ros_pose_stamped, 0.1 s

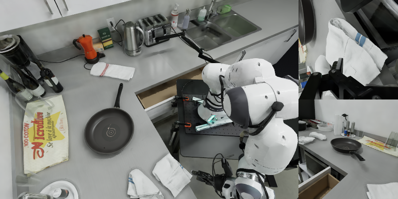R 121 376 271, 77 -31 -56, -53 18 -83, 81. Camera 359 527 1218, 3 -56 -83, -100 -5 0
pose: {position: {x: 0.1209, y: 0.3762, z: 0.2713}, orientation: {x: -0.505, y: 0.723, z: -0.396, w: 0.256}}
gripper: {position: 0.0810}

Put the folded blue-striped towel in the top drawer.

pose: {position: {x: 0.1229, y: 0.3907, z: 0.2433}, orientation: {x: -0.457, y: 0.681, z: -0.477, w: 0.317}}
gripper: {position: 0.0846}
